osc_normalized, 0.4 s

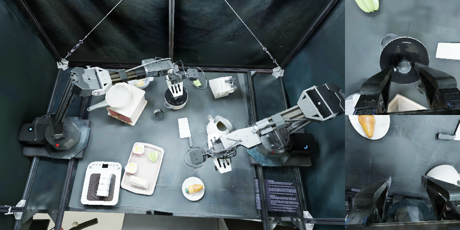R -96 -204 129, 1 -1 -100, 96 28 1, 58. L 231 -35 89, 5 -20 -98, -96 -26 1, 41. Camera -320 -19 1040, 41 0 -91, 3 -100 2

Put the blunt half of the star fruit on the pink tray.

[0.000, 0.000, 0.000, 0.000, 0.000, 0.000, -0.85, -0.006, 0.016, 0.140, 0.000, 0.002, 0.004, -0.34]
